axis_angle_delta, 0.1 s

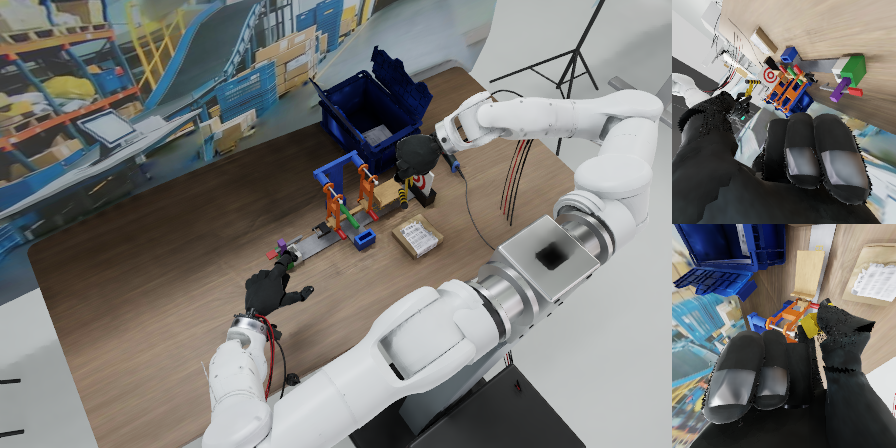R 382 -123 245, 0 -9 -100, -62 -79 7, 10, tips -5 -127 187, -5 -157 187, -19 -128 102, 4 -122 105, 16 -120 95. L 317 253 216, -13 -94 -33, 98 -17 8, 64, tips -37 96 196, -35 178 201, -21 118 118, -1 114 120, 10 115 110. Camera -109 453 1187, 43 -31 -85, -58 -81 0

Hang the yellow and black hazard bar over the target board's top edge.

right position: 1.6 -3.1 -1.5; rotation: -0.14 -0.61 0.78 12.2; gripper: 0.0; thumb: 0.0 0.0 0.0; index: 0.0 0.0 0.0
left position: 0.0 0.0 0.0; rotation: -0.67 0.25 0.70 0.1; gripper: 6.6; thumb: 0.1 0.1 0.0; index: 0.1 -0.1 0.0; ring: 0.0 0.0 0.0; little: 0.0 0.0 0.0
